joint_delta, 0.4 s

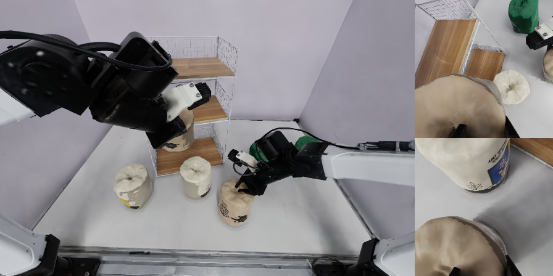R joints 45 86 53 -23 -18 -3, 228 -104 112, 16 58 -80, 82 -53 -22, 35. L joints -67 92 110 -68 -26 7, 228 75 352, 65 -34 -68, -74 -52 -44, 31. Camera -87 6 590, 76 0 -66, 2 -100 2

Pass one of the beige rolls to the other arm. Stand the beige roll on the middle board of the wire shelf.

R505504494520504500496 L500500500500500500497
